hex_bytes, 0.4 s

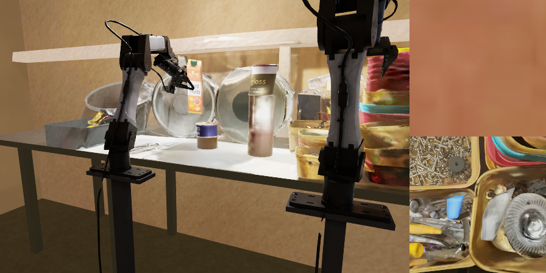R 450 -30 810, 20 88 42, 91 -1 -42, 93. L -47 8 1236, 80 60 0, 21 -29 93, 62. Camera 280, 0 19 98, 100 0 0

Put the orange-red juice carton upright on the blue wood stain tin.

8008008008008008000007B47B49938DC788602723
